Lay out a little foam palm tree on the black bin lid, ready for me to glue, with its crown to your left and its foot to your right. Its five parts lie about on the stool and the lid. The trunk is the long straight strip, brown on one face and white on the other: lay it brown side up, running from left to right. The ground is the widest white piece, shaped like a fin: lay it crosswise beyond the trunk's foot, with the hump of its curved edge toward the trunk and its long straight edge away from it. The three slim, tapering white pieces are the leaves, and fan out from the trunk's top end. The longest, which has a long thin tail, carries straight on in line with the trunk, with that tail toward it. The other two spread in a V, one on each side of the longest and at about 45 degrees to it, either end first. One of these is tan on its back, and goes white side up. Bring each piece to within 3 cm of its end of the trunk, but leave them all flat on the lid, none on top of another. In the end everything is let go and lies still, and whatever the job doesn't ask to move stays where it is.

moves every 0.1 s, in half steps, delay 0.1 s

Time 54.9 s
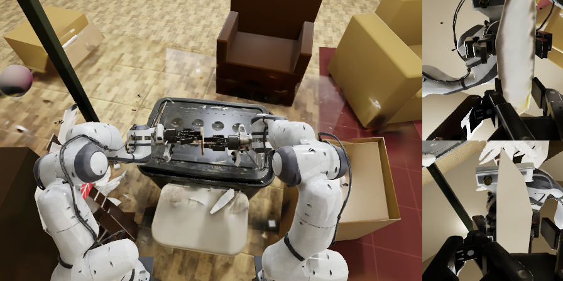C555 R484747416400500500500448415069e568657338 L483739422600500502498547588040e391658336

R550512473 L465526524517502519490
R534518464511498489500 L477526527521502527490
R524520463519498479500 L483526523522504529490
R516516465521498473519 L483526521522506529490
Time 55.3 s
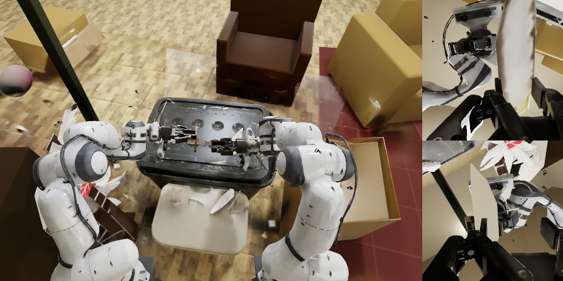C555 R494751410400508499497455411069e570654335 L476745427599517501493532594040e391658336

R514516467521498473519 L481528523521506527490
R514522467521496473517 L481528523520508529490
R514520467521494473507 L483528523522508529490
R510518466521492475500 L483524525522510529490
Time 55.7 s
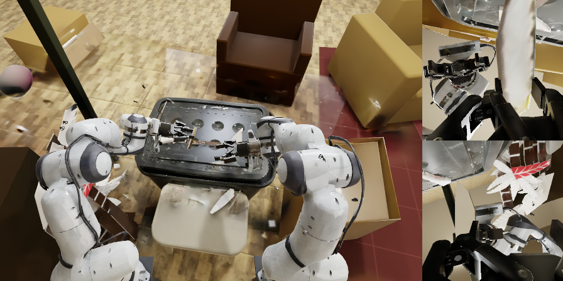C555 R496754405403526499493469405088e568647327 L472750432594534501493517598040e394657336

R510520464519492475500 L481528523520510529490
R512522465519492475500 L481528525520512529490
R512518467521492473500 L483526527520514529490
R510518466519490473500 L483528527518514529490
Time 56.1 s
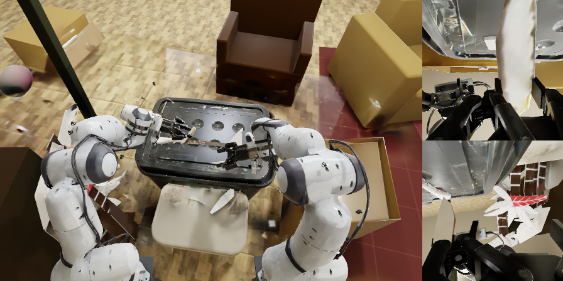C555 R498759398410543499494486401088e565641319 L468755437585553501500499600040e398657336

R508520464517488473500 L483528527516514529490
R508520466517488475500 L483530525516516529490
R510520466517488475500 L483528527516516529490
R510520464517486473500 L480528529516516529490
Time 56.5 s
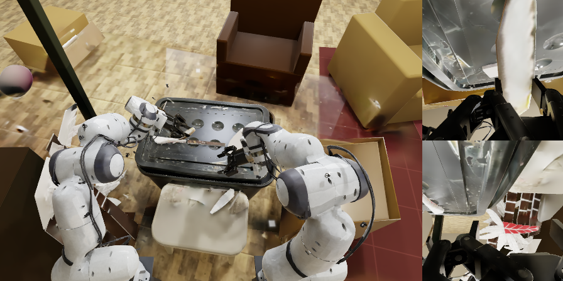C555 R500763391422562499502502400088e562637310 L464762443570572500514485598040e403659338

R508518466517484473500 L481528527515518529490
R510518466515484473500 L481526527515520529490
R512520467513484475500 L480526529512520531490
R512520467513484475500 L481528527512520531490
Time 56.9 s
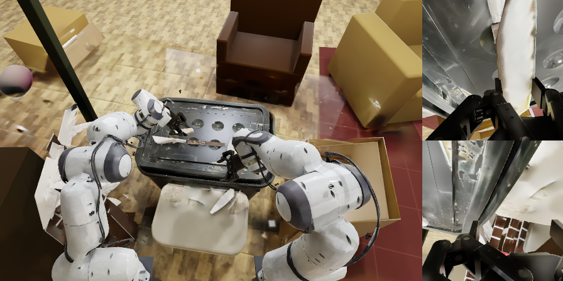C555 R502767385434575499514511402088e560634304 L461767447556583500530480593040e407662340

R510518468513484475500 L481526527511520529490
R510518466513482473500 L479528527509520528490
R510518466511482473500 L479528527509522528490
R510520466509482472500 L483526527508522530490
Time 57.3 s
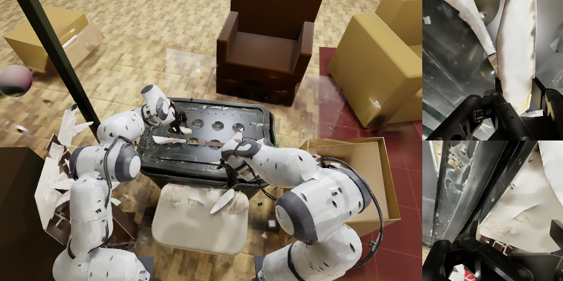C555 R504772377451587500531517407088e558633299 L457774453535594500551481584040e413668344

R510520468509482472500 L483526525506522530490
R512520469507480472500 L481528525504522530490
R510520468507480474500 L481530525505522528490
R512522471505480474500 L481532525503522528490
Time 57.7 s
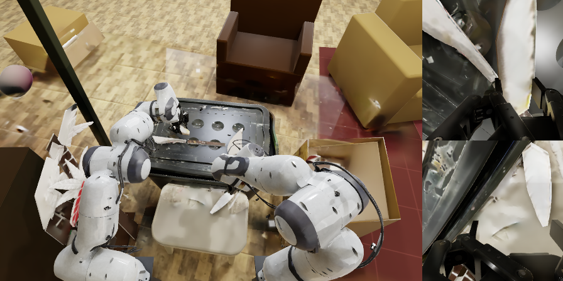C555 R506776372467594500546516413088e556632297 L454779457517599500566489574040e419674347

R511524473505480472500 L483532523501522528490
R511526475505480472500 L487542521501514520490
R509526478503480474500 L489550517501506510490
R507518486501488484500 L489534511
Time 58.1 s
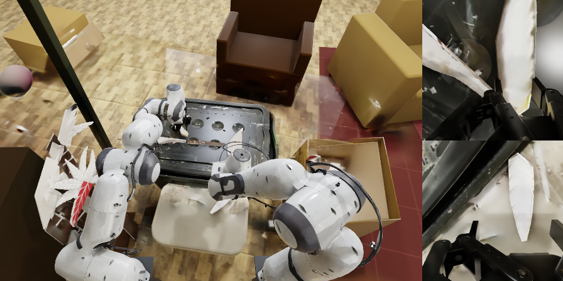C555 R508780366485599500562509422088e555633296 L451787461501600499576500565040e423684350

R507520488501490484500 L494520508
R507524486501486482500 L498514502
R505526486501488484500 L498520500
R502520496500496494500 L500512504500500500514
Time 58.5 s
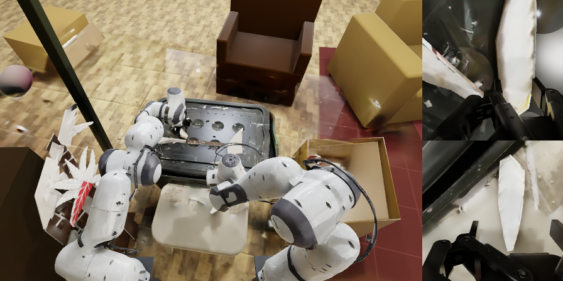C555 R509786362498600500570501429088e554634300 L450794462500600499576500564040e424688351

R504518500 L500500504500500500514
R502520498500498498500 L498500500500500500514
R500518498 L498500500500500500508
R502514498
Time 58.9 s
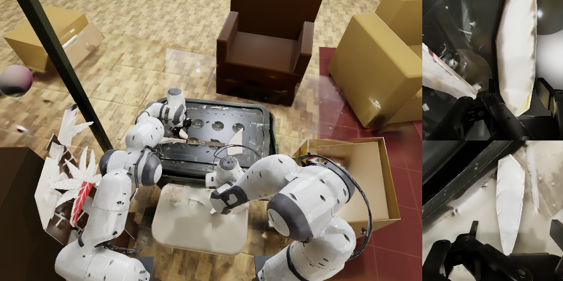C555 R509789361499600500571500430088e553635303 L450794462500600499576500564054e424689352

R500514498
R502516498
R502512498
R502504500
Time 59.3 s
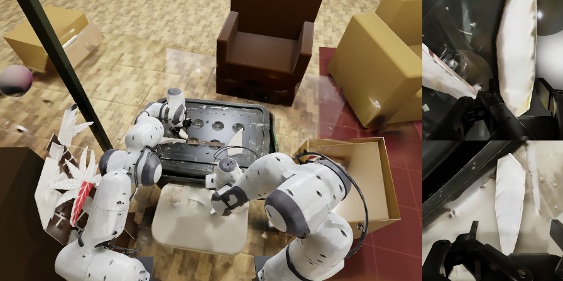C555 R509792361499600500571500430088e552636305 L450794462500600499576500564055e424689352

hold
hold
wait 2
R504512504500500498475 L498476498
R505526510500500498475 L496452496
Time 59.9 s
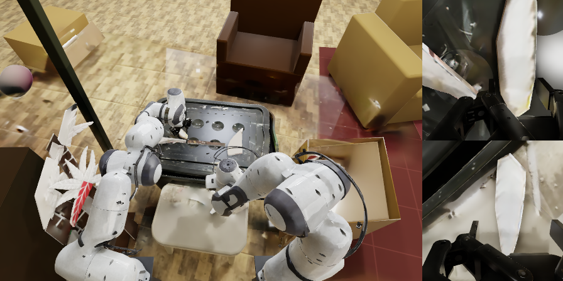C555 R509792361500600500571500430087e552636306 L450793462500600499576500564055e423688351

R503544510500500498477 L481438481
R502550508500500500487 L470446470
R500534502 L475470475500498500500
R498520504 L479478477502496500533
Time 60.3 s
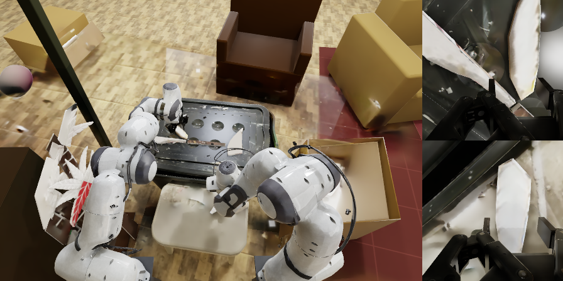C555 R510800362501600499571499430062e549640313 L446782458500600499576501565055e421678348

R498512502 L479484477500496500533
R498514500 L473480475500496500529
R500512502 L483486487500498500520
R500504504500500500460 L491494489502500500512
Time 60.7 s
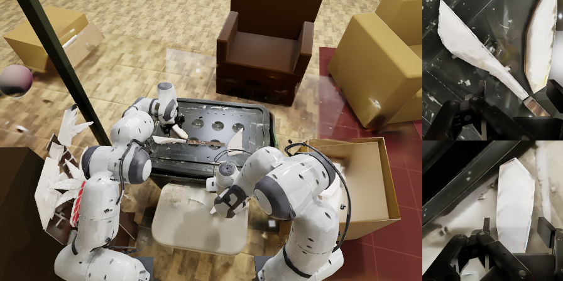C555 R510802362501600500571499430062e548642315 L441777454499600499574501567081e419670344

R498502502500500500460 L491498489
R498504500500500500460 L485492487502498500500
R500504498500500500460 L487492489
R500504500500500500461 L490496491
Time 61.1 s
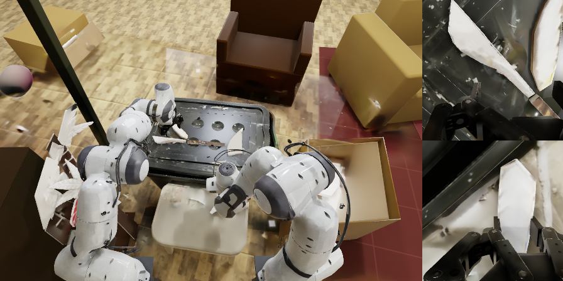C555 R510802363501600500571499430038e548642316 L439776451499600500574501567087e418666342

R500502500500500500464 L490496491500498500500
R500502500500500500464 L488494493
R500502500500500500464 L490494493
L494498496
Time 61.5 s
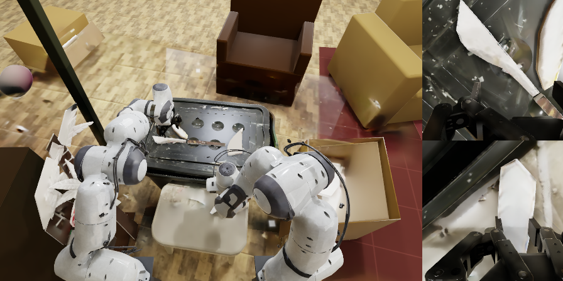C555 R510803363501600500571499430036e548642316 L437775450499600499573501568087e417664341

hold
hold
hold
R498474496 L492498494
R498450494 L485492485
